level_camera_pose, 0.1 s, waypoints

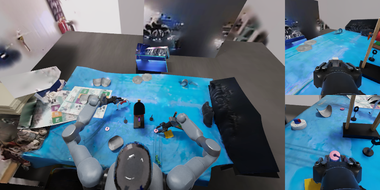R 179 1223 515, -70 71 -10, -13 1 99, 40. L -174 1090 798, 77 43 47, 52 0 -85, 20. Camera 1242, 2 79 62, 100 -3 0
R545806379430571490487501599040 L456772449577543547552500415020

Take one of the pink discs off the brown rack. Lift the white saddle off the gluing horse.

R545807379430571490487501599033 L457772449578542547552500415008
